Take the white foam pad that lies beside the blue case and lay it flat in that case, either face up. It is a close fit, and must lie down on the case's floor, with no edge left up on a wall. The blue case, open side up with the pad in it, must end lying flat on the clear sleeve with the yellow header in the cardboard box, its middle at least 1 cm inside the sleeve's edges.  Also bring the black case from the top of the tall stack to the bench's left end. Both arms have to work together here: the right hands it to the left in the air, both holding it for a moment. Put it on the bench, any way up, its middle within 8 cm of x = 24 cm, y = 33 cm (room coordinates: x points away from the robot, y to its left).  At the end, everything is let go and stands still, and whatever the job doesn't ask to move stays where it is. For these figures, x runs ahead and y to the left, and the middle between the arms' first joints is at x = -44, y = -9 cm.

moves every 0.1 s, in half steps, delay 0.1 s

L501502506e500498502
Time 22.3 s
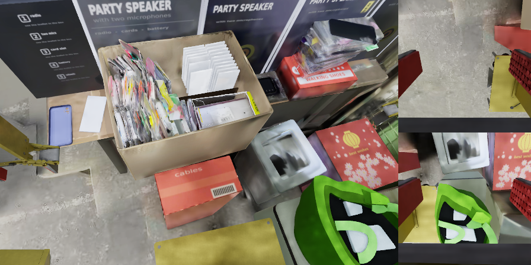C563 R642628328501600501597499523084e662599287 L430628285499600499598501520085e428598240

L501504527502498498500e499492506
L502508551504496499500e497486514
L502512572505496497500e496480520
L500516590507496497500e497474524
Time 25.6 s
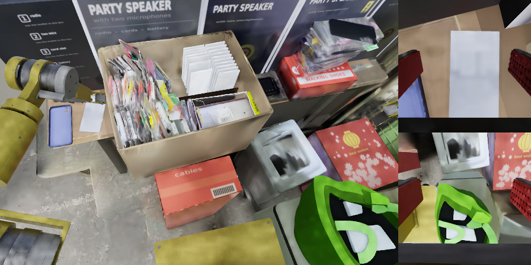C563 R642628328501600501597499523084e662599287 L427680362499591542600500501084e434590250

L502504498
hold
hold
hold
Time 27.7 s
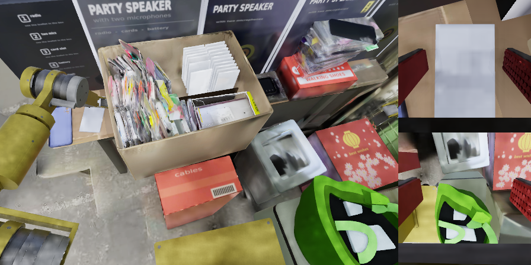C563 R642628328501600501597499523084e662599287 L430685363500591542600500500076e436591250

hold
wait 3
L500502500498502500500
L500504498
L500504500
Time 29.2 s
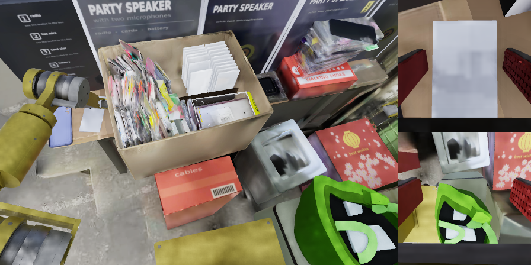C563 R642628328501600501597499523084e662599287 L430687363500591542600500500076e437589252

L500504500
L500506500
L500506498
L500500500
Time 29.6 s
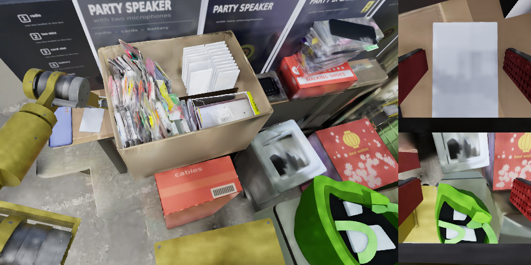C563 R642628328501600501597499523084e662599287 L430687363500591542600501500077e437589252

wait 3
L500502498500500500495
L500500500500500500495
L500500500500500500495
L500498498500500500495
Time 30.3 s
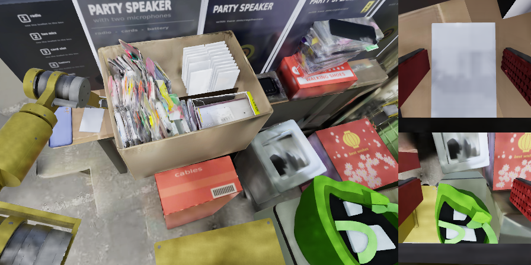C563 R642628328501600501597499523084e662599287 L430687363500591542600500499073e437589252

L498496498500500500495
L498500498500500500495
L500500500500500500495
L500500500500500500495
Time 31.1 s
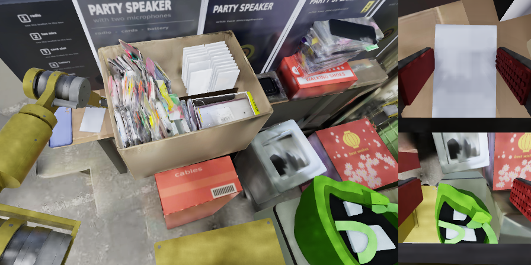C563 R642628328501600501597499523084e662599287 L431686364500590543600500500063e437590251

L498492498498500500508
L496486497
L483470492
L473460484
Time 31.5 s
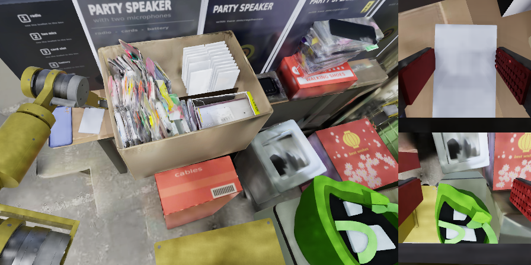C563 R642628328501600501597499523084e662599287 L429683362500591542600500500062e436590250

L482476490
L494494499
hold
hold
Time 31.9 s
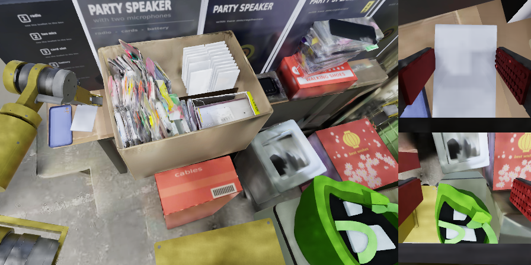C563 R642628328501600501597499523084e662599287 L426680361500591542600500500062e432593246

hold
L485504485500492500500e497516485
L446510452498472502500e488542457
L415512427498456502500e484554438
L425508436500462502500e489544445
L465504470502484502500e495522473
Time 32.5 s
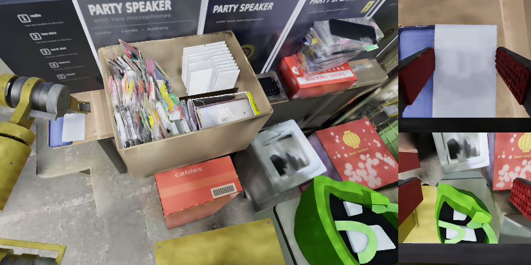C563 R642628328501600501597499523084e662599287 L415681351490591540597501523062e431599241

L493502494
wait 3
L496500499
L492502500
L489502502
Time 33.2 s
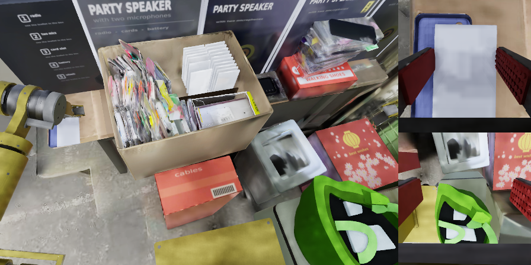C563 R642628328501600501597499523084e662599287 L412682349488591540596501527062e430601238

L490500500
L490500500498500498500
L492502500
L491500502
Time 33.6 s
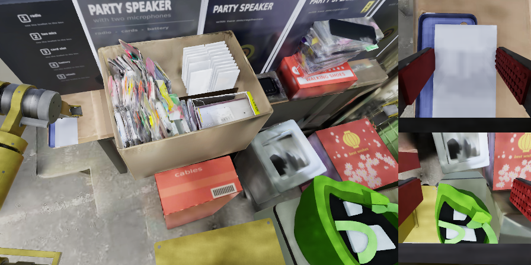C563 R642628328501600501597499523084e662599287 L410682348489591539596500526062e429600238

L494500501
L494500501
L494500501
L494500501
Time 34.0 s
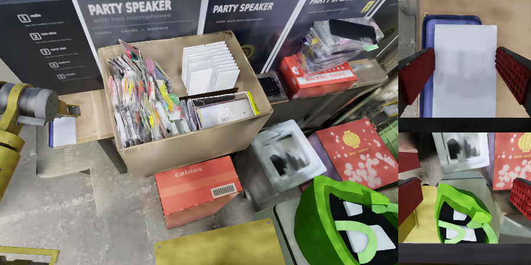C563 R642628328501600501597499523084e662599287 L409682349489591539596500527062e429600238

L496500501
L496500499
L494500499
L494500499
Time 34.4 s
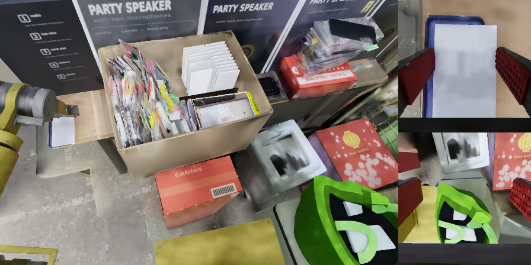C563 R642628328501600501597499523084e662599287 L407682349489591539596500527062e428599239

L496500499
L496500499
L494500501
L494500501
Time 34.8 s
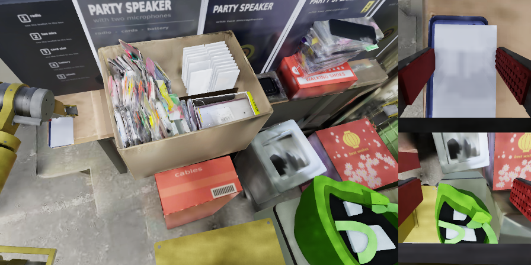C563 R642628328501600501597499523084e662599287 L407682348489591539596500526062e428599238

hold
hold
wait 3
L498502502
L498502502
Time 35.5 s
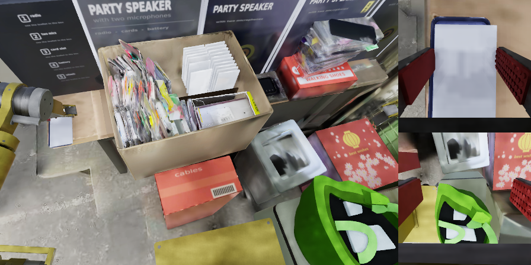C563 R642628328501600501597499523084e662599287 L406683349489591539596500526062e428599239

L498502502500502500500
L495500503
L495500503
L497500504
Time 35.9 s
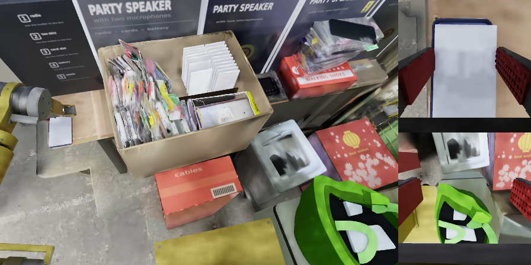C563 R642628328501600501597499523084e662599287 L405683349489591539597500526062e427598239

L497502504
L500502502
L502500502
L503500505
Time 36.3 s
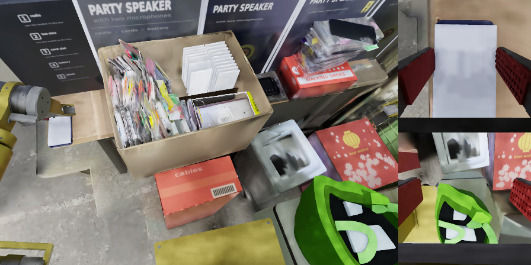C563 R642628328501600501597499523084e662599287 L404683350489591539597501526062e427597240

L503502505
L504502503
L502500502500500500520
L500500500500500500520
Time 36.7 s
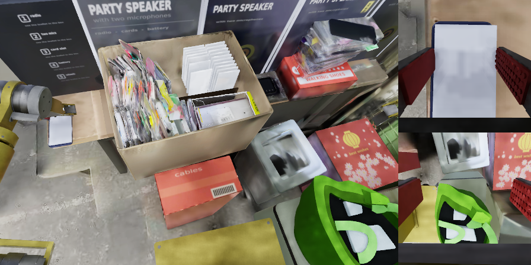C563 R642628328501600501597499523084e662599287 L405683350489591539597501526064e427597240

L500500500500500500516
L502500500500500500505
hold
hold
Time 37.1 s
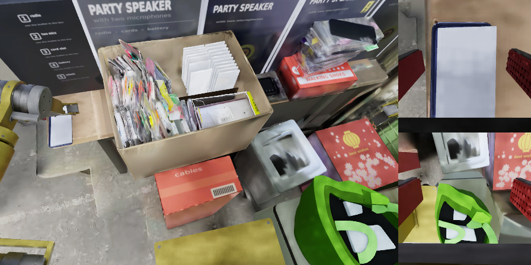C563 R642628328501600501597499523084e662599287 L405683350489591539597501525081e427597240

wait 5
L497504495
L494506491
L492508490
L492508490500502500500
L495504493
L497504495
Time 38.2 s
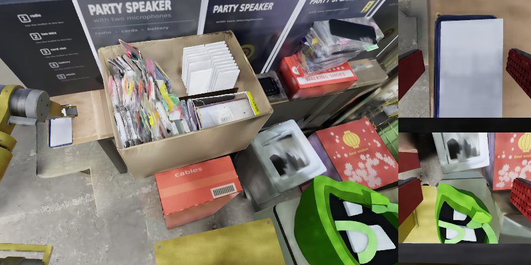C563 R642628328501600501597499523084e662599287 L404685348489591540597501525081e427598239

L497504493
L497504493
L496502497
L494498501
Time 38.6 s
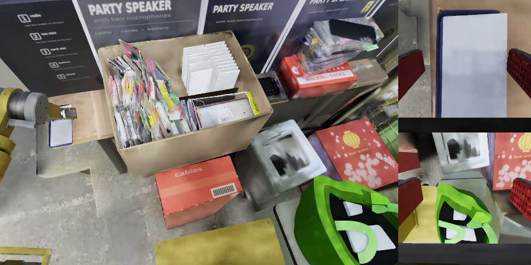C563 R642628328501600501597499523084e662599287 L403685348489591540597501525081e426599238

L494496501
L496498499
L496498501
L496498501
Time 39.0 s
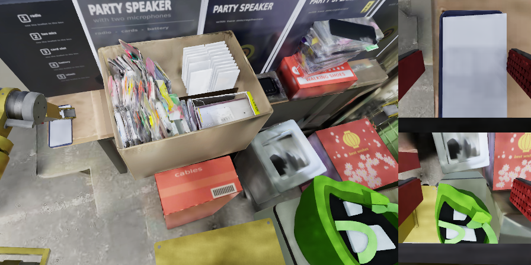C563 R642628328501600501597499523084e662599287 L403685348489591540597500525081e426599238

L494500499
L494500499
L494500499
L496500499
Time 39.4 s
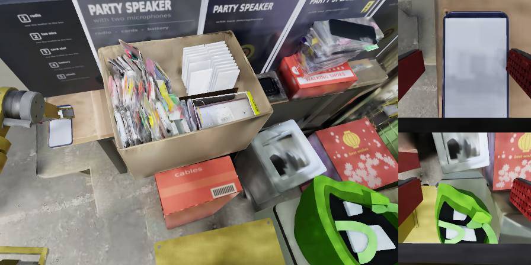C563 R642628328501600501597499523084e662599287 L402685347489591540597501525081e425598238

L496500499
L496500499
L494500499
L494500499
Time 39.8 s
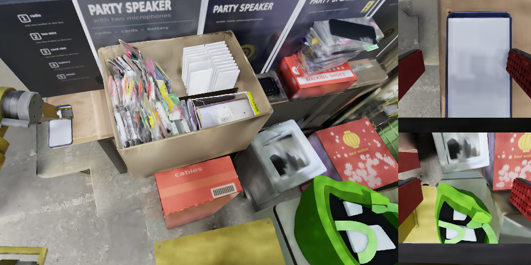C563 R642628328501600501597499523084e662599287 L401685347489591540597501525081e425598238

L496500499
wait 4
L506502501
L512502502
L514502501
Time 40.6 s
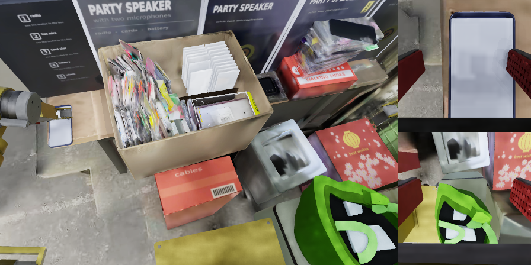C563 R642628328501600501597499523084e662599287 L401685347489591540597501524081e425598238

L512502500
L510502500
L510502502
L510502502
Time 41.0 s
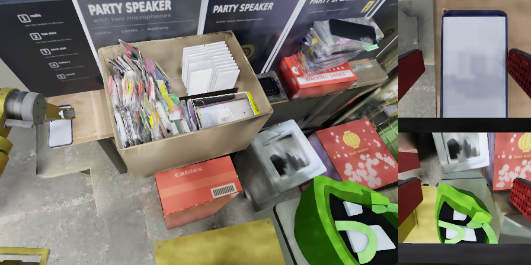C563 R642628328501600501597499523084e662599287 L403685347489591540597501524081e426599238

L508502502
L506500501
L506500501
L506502499
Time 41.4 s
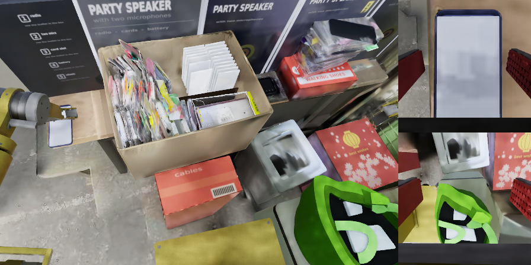C563 R642628328501600501597499523084e662599287 L404685348489591540597501524081e427599238

L506502499
L502500498500502498500
L501500496
L499500496
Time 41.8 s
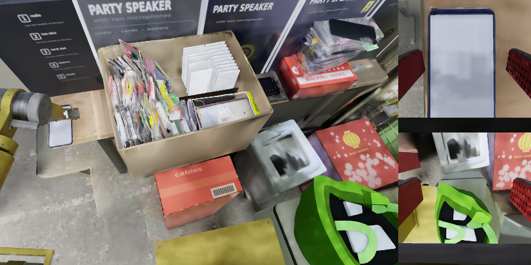C563 R642628328501600501597499523084e662599287 L405686348491591540597500524081e427599237

L497500495
L499500496
L499500496
L497500495
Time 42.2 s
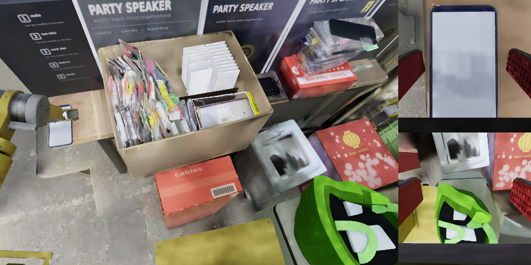C563 R642628328501600501597499523084e662599287 L405686347490591540597500524081e426600236

L499500496
L499502496
L499500496
hold
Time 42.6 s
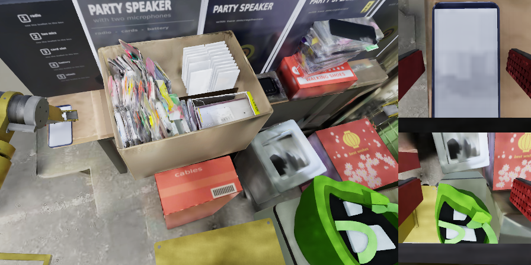C563 R642628328501600501597499523084e662599287 L405686346490591540597500524081e426601236

hold
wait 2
L503502505
L508504510
L505502505500500500494
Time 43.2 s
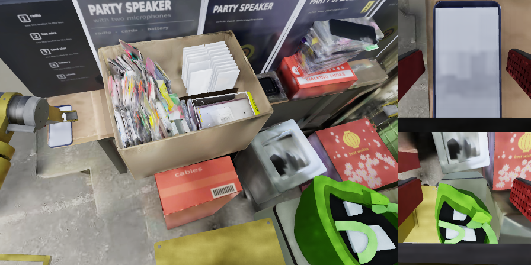C563 R642628328501600501597499523084e662599287 L405686346490591540597500524081e426601236

L502500502500500500494
L500500500500500500494
L500500500500500500488
L500500500500500500488
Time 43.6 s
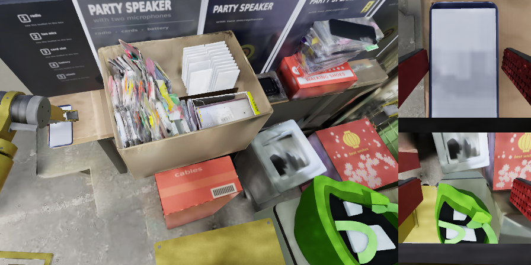C563 R642628328501600501597499523084e662599287 L405686347491591540597500523072e427600236

L500500500500500500488
L502500500500500500489
L500500500500500500494
L500500500500500500494
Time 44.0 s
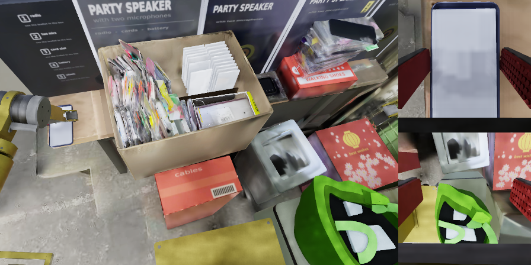C563 R642628328501600501597499523084e662599287 L406686347490591540597500523071e427600236

L500492500500500500494
L500484500500500500504
L500476500
L500472500
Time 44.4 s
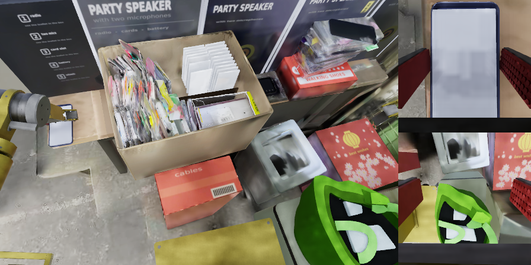C563 R642628328501600501597499523084e662599287 L406684346490591540597500523071e426600236

L503450495500508500500
L506426489500514500500
L506408481502522500500
L510400473502532500500
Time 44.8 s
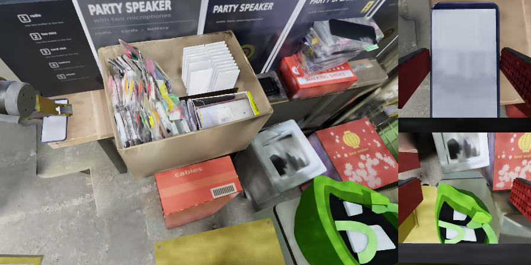C563 R642628328501600501597499523084e662599287 L407671345494591540599500516071e422599235

L511398467500534500500
L511394467500536500500
L510392469502536500500
L508392469502536500500
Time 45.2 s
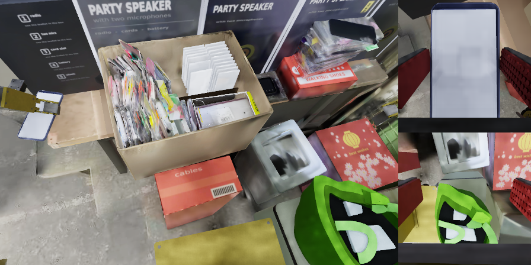C563 R642628328501600501597499523084e662599287 L410650337505592540599500489071e413595231

L508392469502536500500
L510392469502536500500
L510392469502536500500
L510390469502536500500
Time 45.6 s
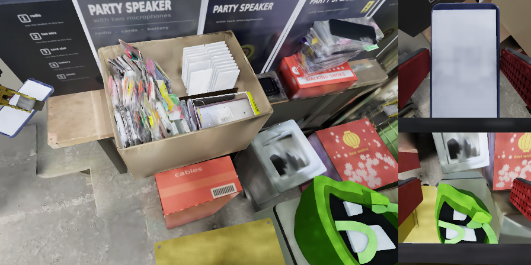C563 R642628328501600501597499523084e662599287 L413625329517591537591499458071e404583233

L510390469502536500500
L510392469502536500500
L510396469500534500500
L510400471500532500500
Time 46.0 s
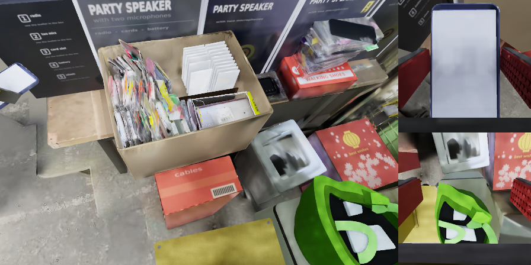C563 R642628328501600501597499523084e662599287 L416603321527591531576500435071e399571236

L506426481502522500500
L504452489502514500500
L503478495500508500500
L500492500
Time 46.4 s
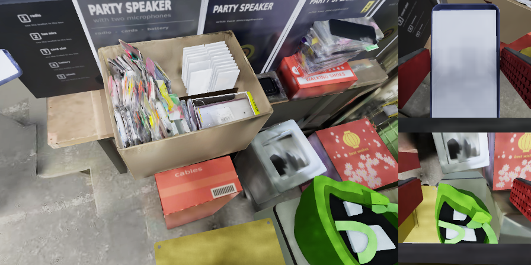C563 R642628328501600501597499523084e662599287 L417591318530591528567500426071e397562239

hold
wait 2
L511504506e505502505
L545512528499506496500e520504522
L590522551498512491500e542502543
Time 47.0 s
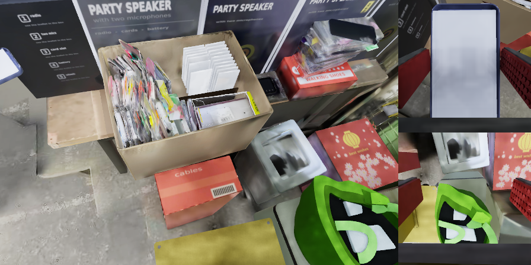C563 R642628328501600501597499523084e662599287 L419592320531591527566500425071e399562241

L633526566496516489500e563502562
L673530574496520489500e583498572
L705530575496524489500e602492578
L728528565498526491500e619482577
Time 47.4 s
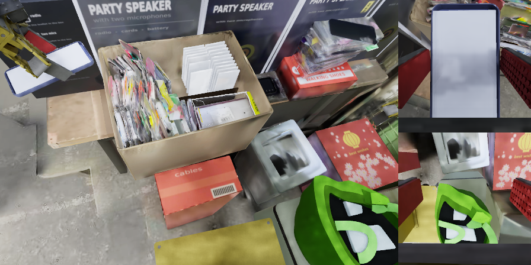C563 R642628328501600501597499523084e662599287 L456599336543588519554492416071e417560255

L739524551498528498500e631474570
L738520532500528502500e639464561
L729514516503528505500e637460546
L710510502507526507500e630458531
